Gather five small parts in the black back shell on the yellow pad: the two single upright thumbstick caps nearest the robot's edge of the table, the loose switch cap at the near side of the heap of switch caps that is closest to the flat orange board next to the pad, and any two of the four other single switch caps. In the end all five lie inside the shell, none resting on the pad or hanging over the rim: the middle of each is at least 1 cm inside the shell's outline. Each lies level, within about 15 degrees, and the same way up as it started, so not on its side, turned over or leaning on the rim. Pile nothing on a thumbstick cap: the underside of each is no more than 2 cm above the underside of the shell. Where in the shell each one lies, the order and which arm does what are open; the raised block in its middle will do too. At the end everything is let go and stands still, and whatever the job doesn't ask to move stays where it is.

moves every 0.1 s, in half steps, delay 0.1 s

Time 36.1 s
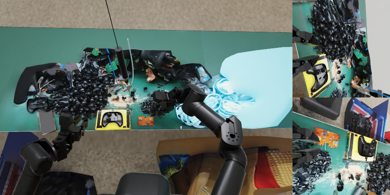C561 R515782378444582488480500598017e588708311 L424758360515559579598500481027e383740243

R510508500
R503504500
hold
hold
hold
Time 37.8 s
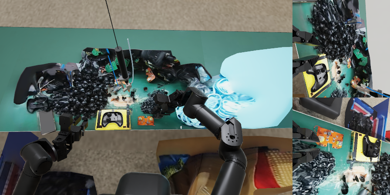C561 R516787378443581489481500598017e588711310 L424758360515559579598500481027e383740243

R501508502500500500495
R502506499499500498495
R502506499499502498494
R502508499500502497495
R503508500500502497495
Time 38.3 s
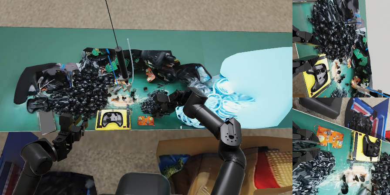C561 R516787378443581489481500598012e588711311 L424758360515559579598500481027e383740243

R504508499499500498495
R506508498499500498495
R506508498499502498495
R506508498499502498495
R506496498499500498507
R506486498
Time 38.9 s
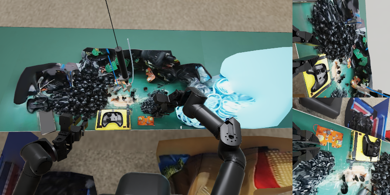C561 R516787378443581489481500598009e588711311 L424758360515559579598500481027e383740243

R504462499
R502438503
R501454504
R501482504
hold
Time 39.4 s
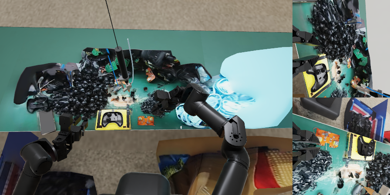C561 R516779378444582489481500598009e590706311 L424758360515559579598500481027e383740243

hold
R483498498500514500500
R465496494500526500500
R449490489501528502500
R446488491501532502500
R447490490500532500500
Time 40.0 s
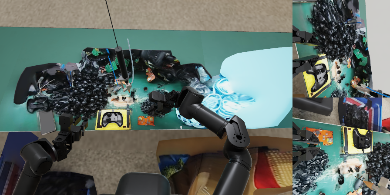C561 R509779377443582500501500600009e591706310 L424758360515559579598500481027e383740243

R446490488500530500500
R442492486500530500500
R440490488500532500500
R442490489500532503500e469538506
R442490489500532503500e464546505
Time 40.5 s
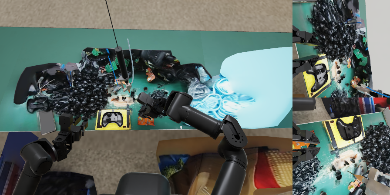C561 R496777376446582519532499595009e587708311 L424758360515559579598500481027e383740243

R442492486498532501500
R442490489498532501500
R444492492500532503500
R446496491500532503500
R444498490498530501500
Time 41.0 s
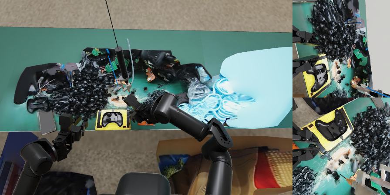C561 R482775374454582535560499580009e575719312 L424758360515559579598500481027e383740243

R443498488498528501500
R443506488498516501500
R442516489
R465522497
R482528496e491496502
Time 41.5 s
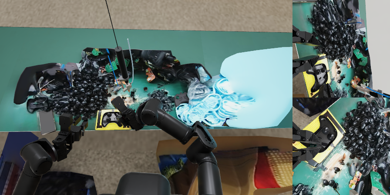C561 R467777371460582541571500570009e561726312 L424758360515559579598500481027e383740243

R494524499e502492503
R502514503
R505504504500500500514
R505502504500500500509
R502500503500500500505
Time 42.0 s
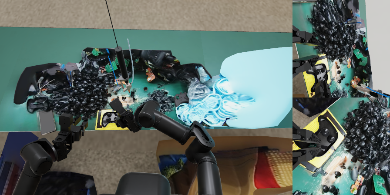C561 R466781371459582541571500570015e560725312 L424758360515559579598500481027e383740243

hold
hold
hold
R503484500
R506466498
R514444489
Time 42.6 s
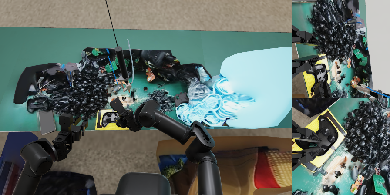C561 R466779371459582540571501570018e561725312 L424758360515559579598500481027e383740243

R524432479
R533438470
R538448464e553486500
R536462465e550484500
R532468473
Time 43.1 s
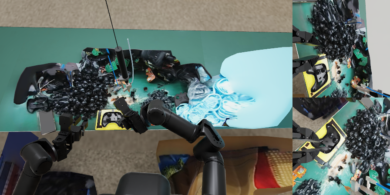C561 R473766363459582540571501570018e569722313 L424758360515559579598500481027e383740243

R515482484
R505492496
hold
hold
hold
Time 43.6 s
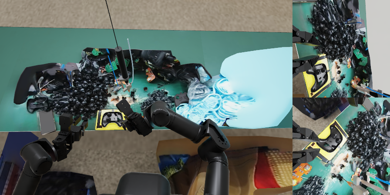C561 R476763360459582541571500570018e573721312 L424758360515559579598500481027e383740243

hold
hold
hold
hold
hold
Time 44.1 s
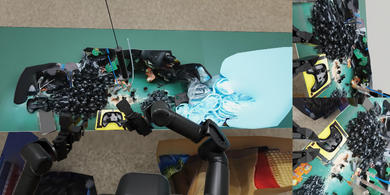C561 R476762360459582541571500570018e573721312 L424758360515559579598500481027e383740243

hold
hold
hold
hold
hold
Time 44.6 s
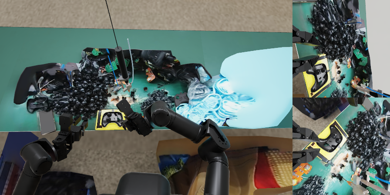C561 R476762360459582541571500570018e573721312 L424758360515559579598500481027e383740243

done
